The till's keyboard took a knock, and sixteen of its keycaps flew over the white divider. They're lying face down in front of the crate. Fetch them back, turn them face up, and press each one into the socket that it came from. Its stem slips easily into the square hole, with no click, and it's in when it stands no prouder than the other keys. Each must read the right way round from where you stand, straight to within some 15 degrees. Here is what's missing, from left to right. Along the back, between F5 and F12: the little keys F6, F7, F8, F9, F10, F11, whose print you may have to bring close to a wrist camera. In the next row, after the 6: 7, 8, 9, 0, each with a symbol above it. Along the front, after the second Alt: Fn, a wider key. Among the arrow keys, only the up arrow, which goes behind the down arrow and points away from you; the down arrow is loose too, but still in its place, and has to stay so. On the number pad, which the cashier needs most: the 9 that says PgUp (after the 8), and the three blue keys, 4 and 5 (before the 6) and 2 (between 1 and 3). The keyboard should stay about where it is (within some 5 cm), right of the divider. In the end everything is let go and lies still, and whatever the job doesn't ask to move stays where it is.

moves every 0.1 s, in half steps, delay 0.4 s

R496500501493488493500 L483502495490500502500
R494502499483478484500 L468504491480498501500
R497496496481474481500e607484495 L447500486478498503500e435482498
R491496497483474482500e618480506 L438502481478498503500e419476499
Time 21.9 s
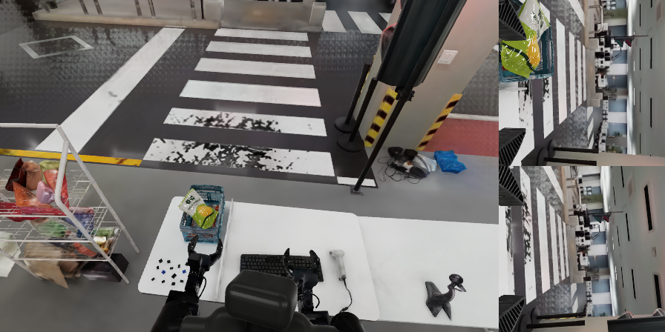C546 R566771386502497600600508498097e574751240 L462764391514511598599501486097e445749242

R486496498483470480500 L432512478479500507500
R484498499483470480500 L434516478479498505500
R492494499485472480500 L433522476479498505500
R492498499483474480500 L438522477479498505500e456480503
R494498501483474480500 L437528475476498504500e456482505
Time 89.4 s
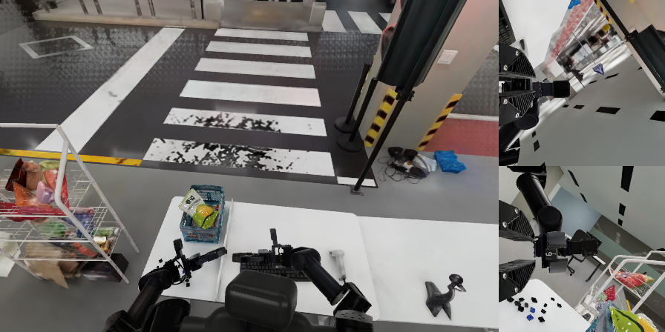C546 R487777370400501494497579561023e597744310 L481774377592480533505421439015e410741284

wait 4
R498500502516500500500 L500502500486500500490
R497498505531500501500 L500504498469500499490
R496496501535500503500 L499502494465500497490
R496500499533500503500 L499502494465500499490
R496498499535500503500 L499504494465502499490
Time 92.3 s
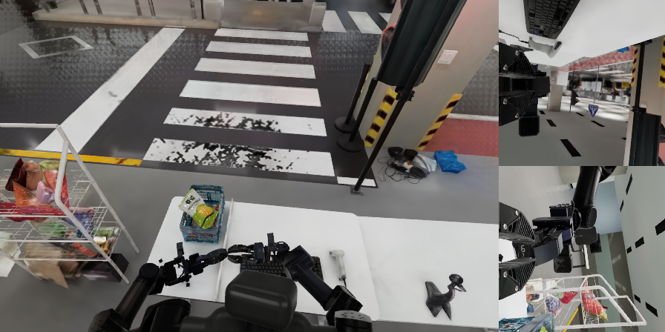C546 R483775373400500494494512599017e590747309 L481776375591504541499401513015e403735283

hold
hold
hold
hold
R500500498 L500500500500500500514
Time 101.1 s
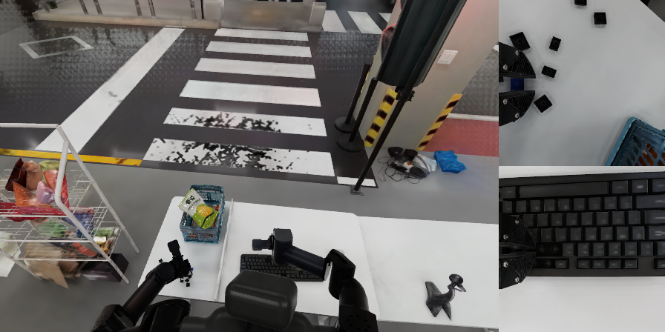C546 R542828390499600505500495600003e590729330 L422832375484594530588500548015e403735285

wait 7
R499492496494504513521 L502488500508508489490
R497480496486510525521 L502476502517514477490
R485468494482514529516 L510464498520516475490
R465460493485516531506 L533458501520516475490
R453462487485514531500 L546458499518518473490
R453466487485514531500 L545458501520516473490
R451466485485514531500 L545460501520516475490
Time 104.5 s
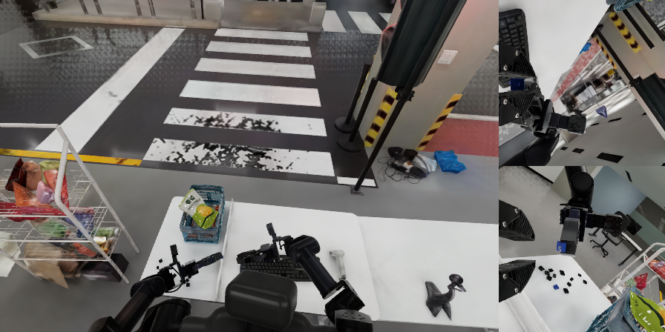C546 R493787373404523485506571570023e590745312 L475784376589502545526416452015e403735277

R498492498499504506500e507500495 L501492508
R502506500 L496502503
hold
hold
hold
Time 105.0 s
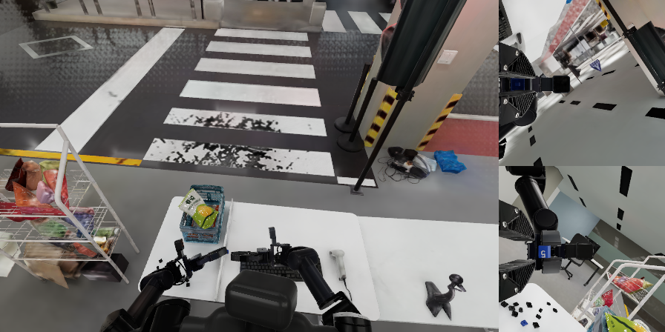C546 R487776371400500494496579561023e588749305 L481772376592478533503421439015e409740284

hold
R500498502484500499500 L500500498514500502490
R500496502469500497500 L499500496529500504490
R501494508465500497500 L501502496535498503490
R502494510465500499500 L500502498535498501490
R502496510465500497500 L500504498535500501490
R502496510465502497500e496484527 L498504498535500503490
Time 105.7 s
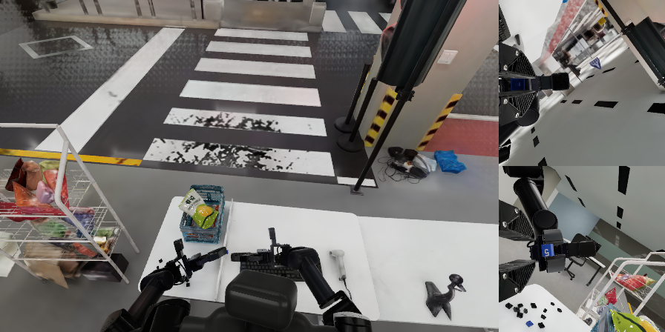C546 R487777370400501493497583555023e588749306 L481772376592477531504426433015e410741284

R502494510465502497500e498484527 L498504498535498503490
R505504505465500495500 L500504498535498503490
R501498506465500497500 L500502498535498503490
R501494508464500500500 L498502500535498503490
R502494510464502500500 L496502501535498501490
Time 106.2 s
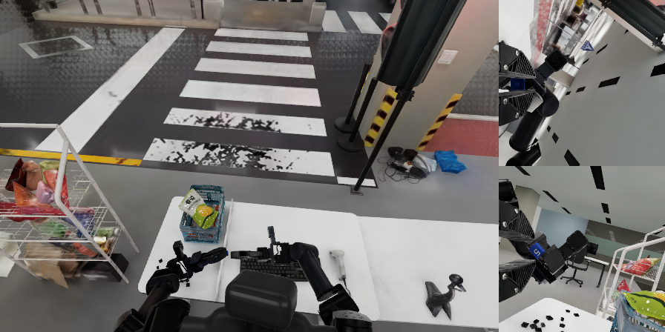C546 R487775372400500494498597526023e585746312 L481773374593470522505451413015e417746287

R502494510465502497500e494478529 L496502503535498501490
R501494508480502499500e505484521 L497502505520498501490
R506510501495498495500 L497500509
R502506500 L497500505
hold
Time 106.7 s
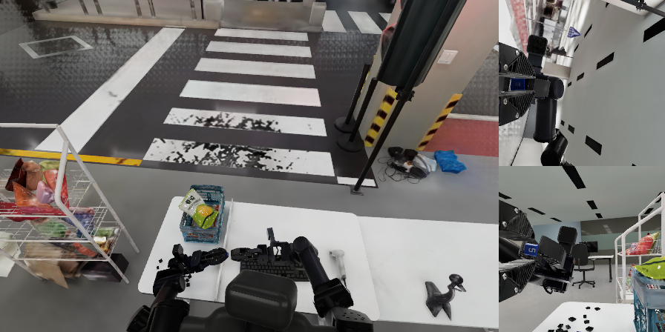C546 R486775372400500493500600493023e581743318 L482774372593466511505482402015e426750293

hold
hold
hold
R492500499
R484502500
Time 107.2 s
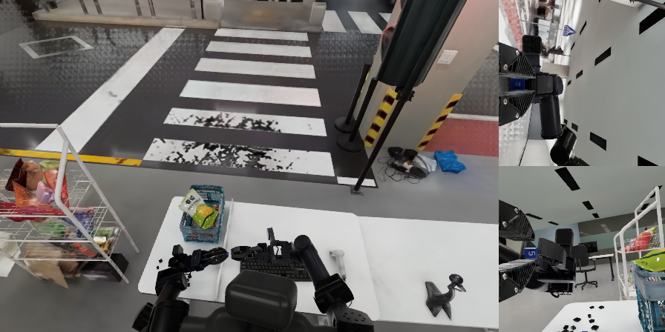C546 R487775373400501493502599488023e581741320 L482774373593466510506487401015e429751296

R484502500
R486502500
R486502500e507492509
R488502500e514490510
R493510495
R491506497
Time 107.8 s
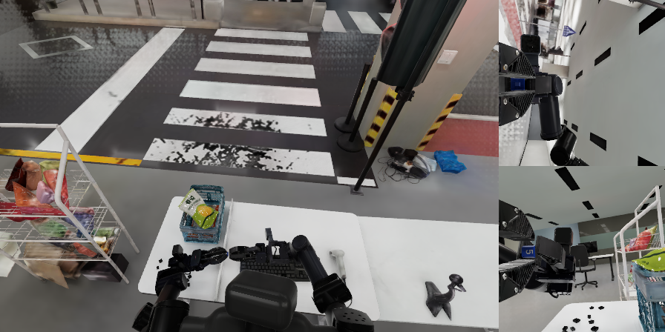C546 R484775373400501493502599488023e580741321 L481774373593466510506487401015e429751296

R492502501
R492500501
R496500501
R496500499e509494505
R496500499e509496505
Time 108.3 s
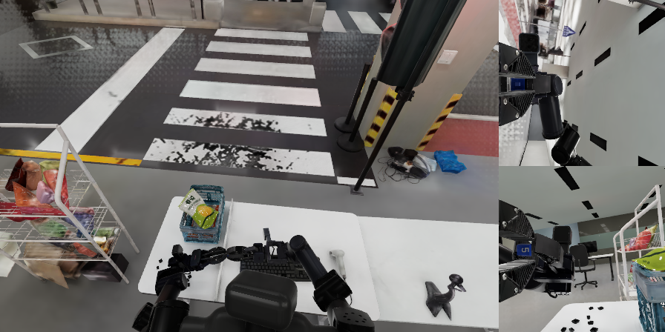C546 R482776373400501493502599488024e581739322 L481774373593466510506488401015e429751296

R499506494
R499504496
R497502496
R497502496
hold
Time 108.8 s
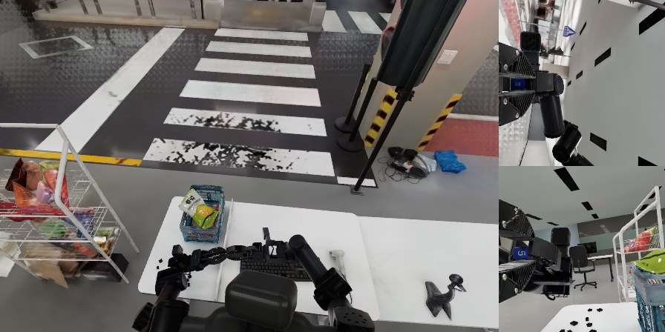C546 R481775374400501493501599488024e581739323 L481774373593466510506487401015e429751296

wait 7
R495502495
R493502493
R493502493
R495500495
R495500495
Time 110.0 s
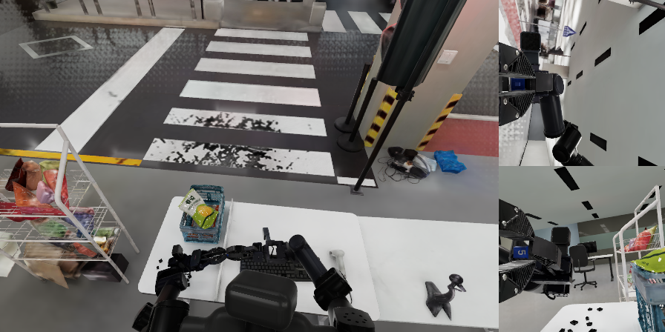C546 R481775374400501493501599488025e581739323 L481774373593466510506487401015e429751296

R495500495
R495500495
R495500495
R495500495
R495500495
R495500495
R495500495
R495500495
R495500495
R495500495
R501500496
R508502497
R512502498
R510502500
R507500503
R505498503
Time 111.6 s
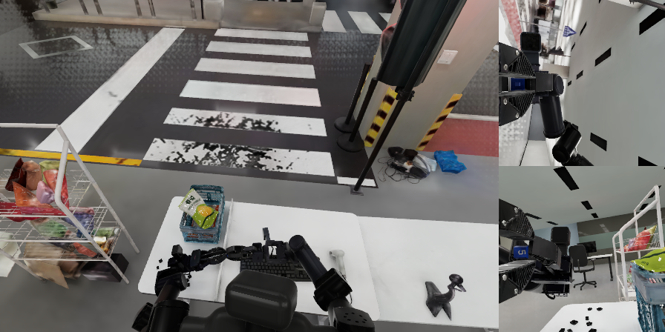C546 R481776373400501493501599488025e581739323 L481774373593466510506487401015e429751296

R503496504500502502484
R503496504500502502484
R503498504500502500488e509494505
R500500502500500500493e507494505
R500502500500500500494
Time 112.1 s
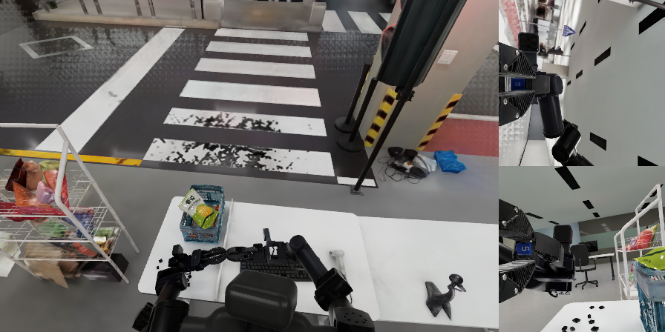C546 R482776373400501493502599488023e582739323 L482774373593465510506488401015e429751296

R500500502500500500494
hold
hold
hold
hold
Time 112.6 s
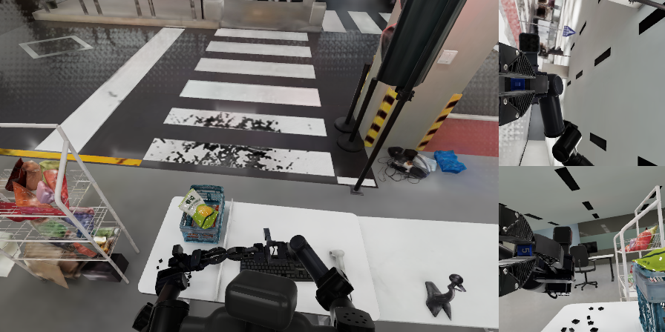C546 R482776373400500493501599488015e583738323 L481774373593466510506487401015e429751296

L498500498500500500514
R502500502 L498500498500500500510
R521502503502500486490 L482500499496496515508
R539502502503500469490 L465504499491492530500
R561502505504500471490 L446508494491496532500
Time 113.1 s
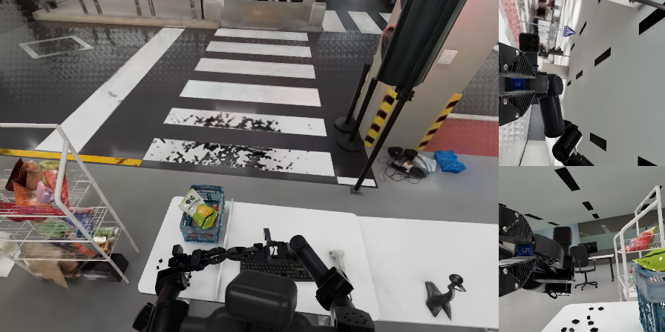C546 R482776373400500493501599488015e583738323 L481774373593466510506487401016e428750296

R569506503503500479490e561486490 L444512495494498525500
R574512505503500479490e562480494 L438518502494494523500
R544512499504498485490 L460512502496496513500
R540510500502498488490 L462516502496498513500
R557516499503498481490 L450524506493496519500
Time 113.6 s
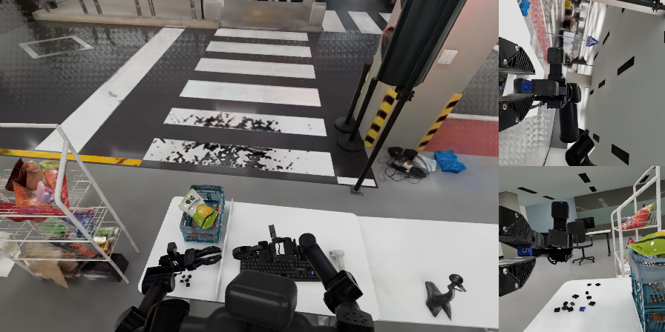C546 R491777374402518493519598490015e591738321 L474775373597483515512484402024e417745290

R574520507504500475490 L433526511492494526500e459464498
R543508503502500486490 L458516505496496515500
R541508502502500488490 L464520504496496515500
R557518499503498481490 L455530507493496519500
R574524505503500477490e540470500 L437532510492494524500
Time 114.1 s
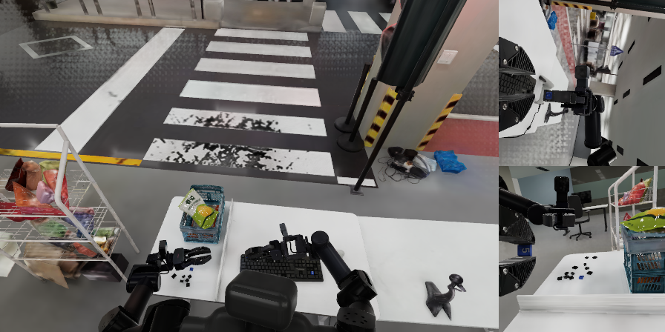C546 R506782375407535494536593492015e601735320 L461779374598500519519482403024e408739288

R541512504502500488490e529476504 L461518508494496515500
R543516501502498486490 L460520506494496515500
R554522498503498479490 L451528508495494519500
R572526505504500475490 L437532512494494523500
R541514502502498488490 L461522508494496515500
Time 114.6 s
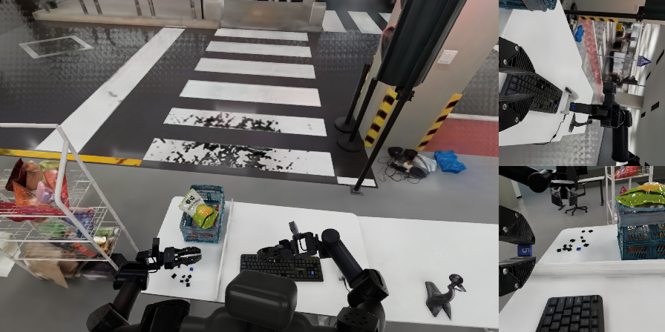C546 R520786376413549495549587493015e609730319 L450785376596516522525481405024e403734289

R541514502502498488490 L461520510496496515500
R555522503501500482490 L453532507493496519500
R572528505502500475490 L439534512494494523500
R541516502502498486490 L461520508496494515500
R540516500502498488490 L463522508494494515500
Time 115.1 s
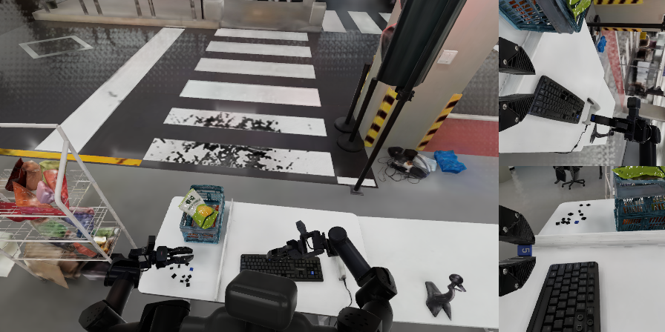C546 R532792377422562495562578495015e614726318 L439791378592531524531482407024e399730290

R555524502503500481490e520478499 L453532509493496519500
R571530503502500475490e522474499 L441534513494494523500
R542516499502498486490 L461520510496496513500
R538518500502498486490 L462522506496496513500
R555528502503500481490 L453534509495494519500
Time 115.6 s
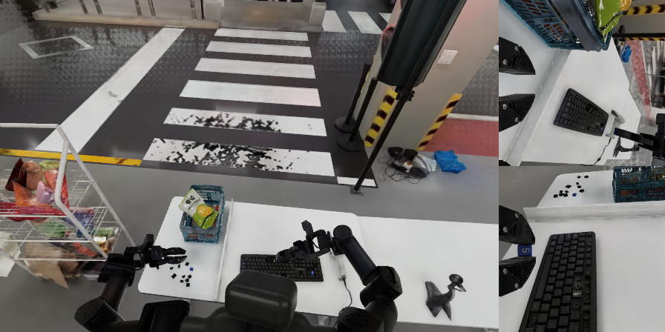C546 R546798378433574496574567497015e617723318 L428798380585547525537483409024e398727292

R567532504503500477490 L443538511492494524500
R541518502502500486490 L463522510494496515500
R537518502502500486490 L463522510496496515500
R553528504501498482490 L451536510495494519500
R565536502503498477490 L445540513493492521500
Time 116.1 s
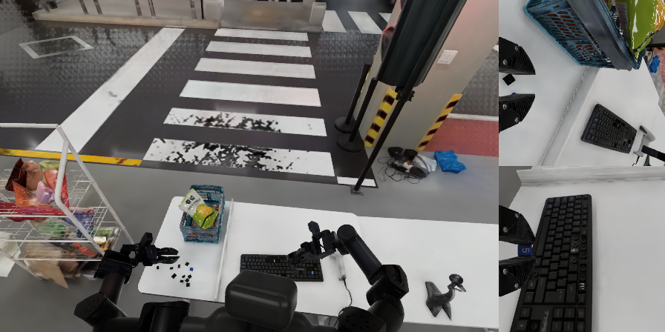C546 R560804378447585498585553498015e620720318 L417805382575561526543485411024e398726296

R537518502502500488490 L469524509496496513500
R536522500502500486490 L469524509496496515500
R551534500501500480490 L457538509495496521500
R557538499501500480490 L453540509493494521500
R536526500500500488490 L469526507496496513500
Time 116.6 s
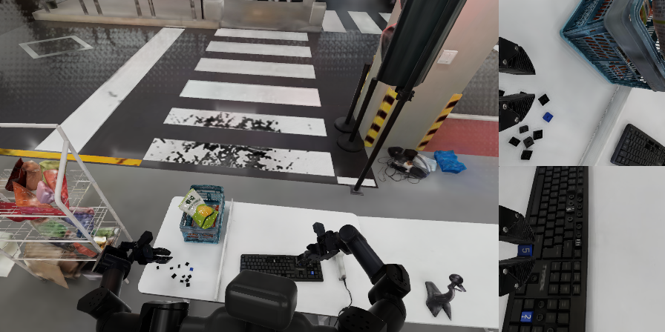C546 R573811379461592500592539500015e621719318 L406813384563573525548488413024e399725301

R525520502501500482490 L475524506495494517500
R525522502504498475490 L473528506494494523500
R514518498503498481490 L482520503493498521500
R513518494503498477490 L486518500492496526500
R512516498502498473490 L486516500492494530500
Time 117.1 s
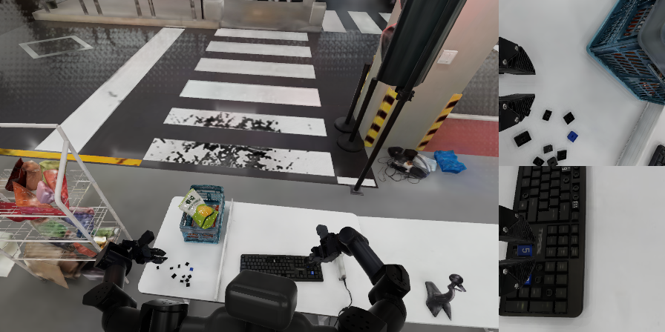C546 R585818380476597501597524499015e621719317 L397820386550583524553492416024e401725305

R499514496501498482490 L498512498495498519500
R497512496499500494490 L500512498497500507500
R503512495 L490514500
R504508497 L494508501
R504506497 L494508501
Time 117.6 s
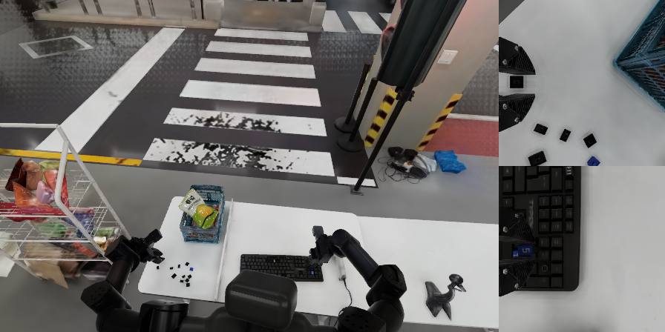C546 R590822381498600504600502501015e620721317 L392825387530593521558500419024e399724303

R502508500 L494510501
R504510499 L494512499
R502510500 L496510499
R500504500 L496506499
hold
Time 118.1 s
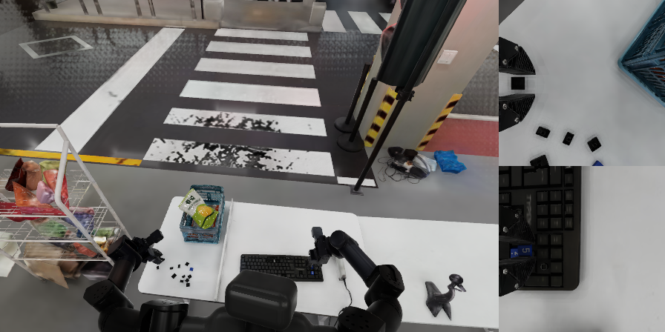C546 R591825380500600504600500500015e619722318 L391828387528594520558500419024e400725304

hold
hold
hold
R500506498 L500508500
R501510496 L500514502
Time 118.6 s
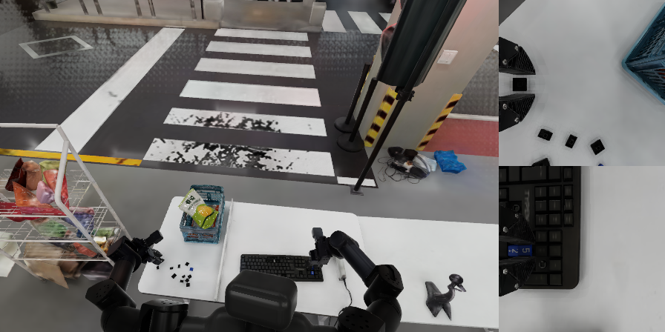C546 R592826380500600504600500500015e618722318 L390829387528594520558500419024e401725305

R503512493 L500512500
R501510494 L500508500
R501510496 L498508500
R500508498 L500506500
R500504498
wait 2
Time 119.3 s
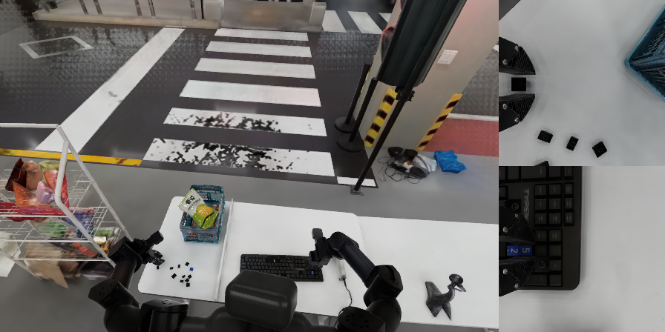C546 R592828380499600504600500500015e618723318 L390831387528594520558500419024e403726307

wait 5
R502502498 L500500500500500500485
L500500500500500500485
L500500500500500500489
L500500500500500500494
L500500500500500500494
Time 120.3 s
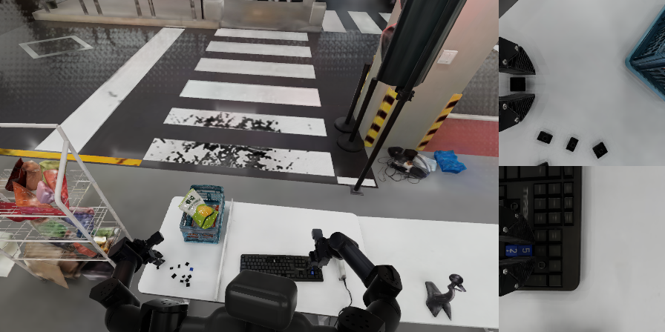C546 R592828380499600504600500500015e618723318 L390832387528594520558500419022e403727307

L500500500500500500494
hold
hold
hold
R500500500500500500514
R500500500500500500506
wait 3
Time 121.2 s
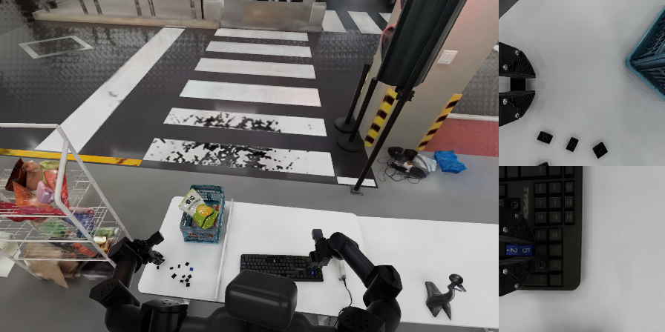C546 R592828380500600504600500500015e618723318 L390832387528594520558500419015e403727307

hold
R500496498
R500490498
R500492502500500500486
R499496506502500500486
R499502506502500500490
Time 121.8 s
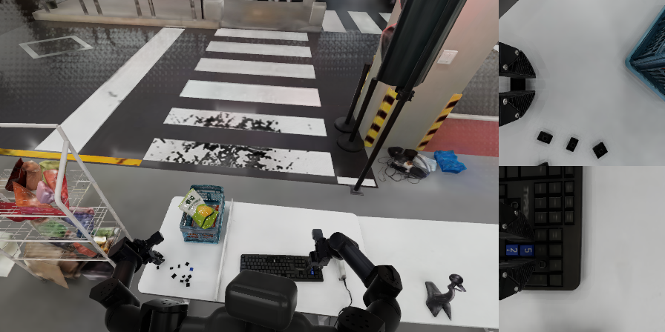C546 R592828380500600504600500501021e618723318 L390832387528594520558500419015e403727307

R499506504
R498508500
R498508500
R498506500
R498504500
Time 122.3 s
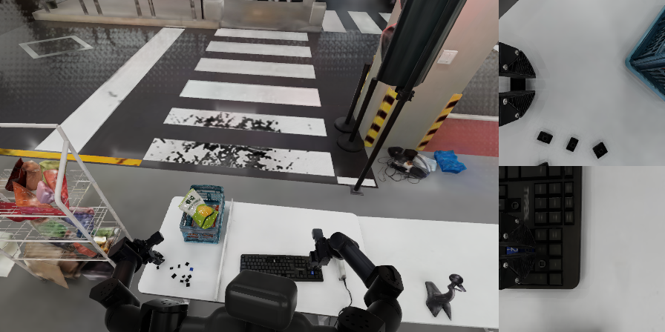C546 R592828380500600504600500501004e618723317 L390832387528594520558500419015e403727307

R498504498
R498504498
R498504498
R498504498
R498504498
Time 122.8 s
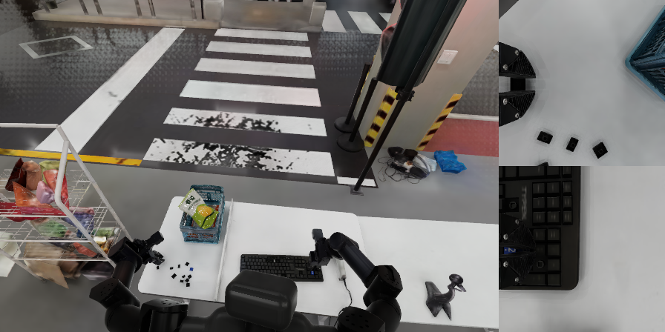C546 R592828380500600505600500500003e618723317 L390832387528594520558500419015e404727308

R498504498
R500504498
R498504498
R498504498
R498504498
R500504498
R491488497502494514522 L506484499498496484490
R486472498507488529522 L512468500497494470490
R469464497509488529516 L525462502499492470490
R447464498510490525506 L547464501498492472490
R433472496508490523500 L554470494496496476490
R438476493505492521500 L556472493499498478490
R435474496508490523500 L558472493498496476490
R437476496508490523500 L558474493496496476490
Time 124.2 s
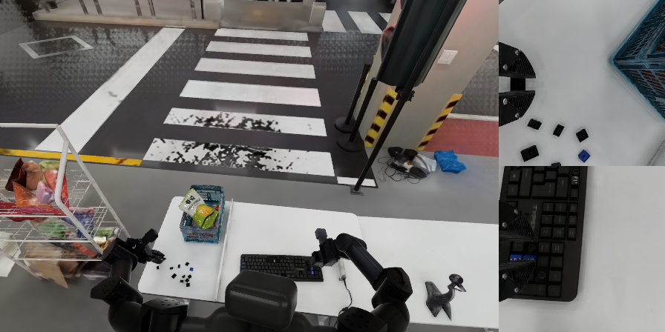C546 R587823380482598508598518508023e623720314 L395826387544588519560487421015e405726310

R439478495505492521500 L555474491496496476490
R434478494506492523500 L560472493498496476490
R437478496508492523500 L555476491499496478490
R436480494508490523500 L557474491498498476490
R434478494508490523500 L559472491496496474490
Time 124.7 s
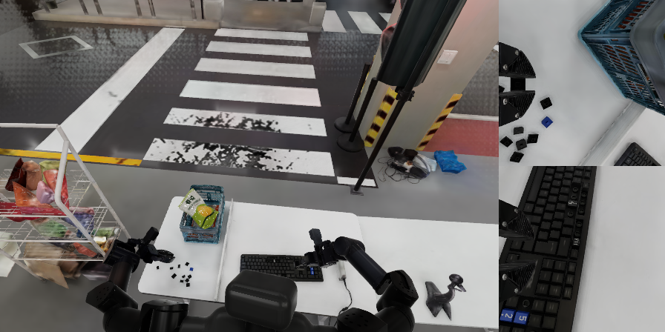C546 R570817379461591512591537517024e626720311 L409819385561577519559472424015e402727304

R436480494505492521500 L556476493497496478490
R434478492505492521500e489522492 L560476493498498476490
R430476495508490523500e487524492 L564472492498496474490
R432476494506490525500 L560476493496496476490
R434478494506492523500 L557474491496496476490
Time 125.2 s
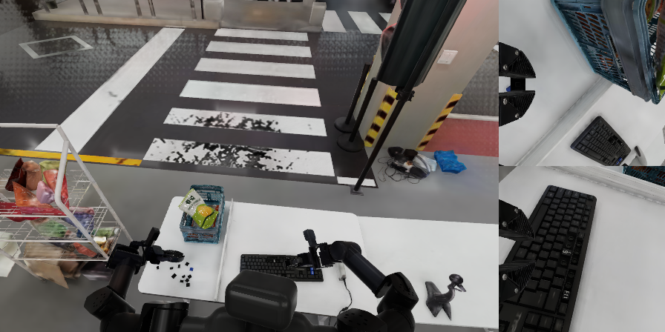C546 R554812377442580513580553527024e626722309 L424812383576562521554458427015e401728300

R434478494508492523500 L562472492498496474490
R436480492505490521500 L557476491499496478490
R436480492506490523500 L558474493496496476490
R432476494508492525500 L560468493496496474490e517524481
R438480492505492521500 L558472493498498476490e517524481
